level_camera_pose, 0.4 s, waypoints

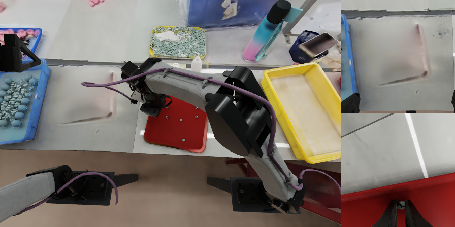R -66 562 231, -1 100 0, 40 0 91, 8. L -358 262 232, -1 88 47, 100 2 -3, 90. Camera 577, -1 93 36, 100 1 0
R484640308499600500540500591008 L411566308499588547600502497090

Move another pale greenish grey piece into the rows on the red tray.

R487627308500600500542500591003
